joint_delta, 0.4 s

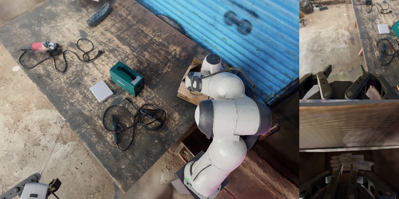R joints 12 8 -55 -139 -1 153 27, 380 -657 155, 4 -21 -98, -93 -38 4, 26. L joints 5 -65 4 -162 1 125 8, 348 330 401, 48 0 -88, 0 -100 0, 85. Camera 86 7 1222, 35 -27 -90, -60 -80 0

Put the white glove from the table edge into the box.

R503306489596378247537485 L500500500500500500500499
